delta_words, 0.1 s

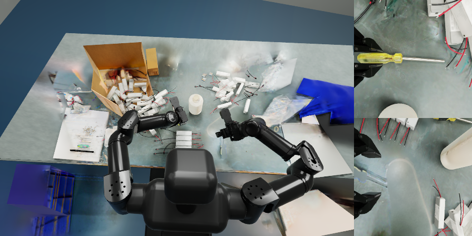R 294 1102 331, -9 97 25, 94 0 34, 69. L 16 1190 443, -7 98 20, 94 -1 35, 21. Camera 1213, 1 93 36, 100 -1 0

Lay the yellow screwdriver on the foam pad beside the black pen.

R right 0 tipaway 0 open 1 L right 0 tipaway 0 close 21
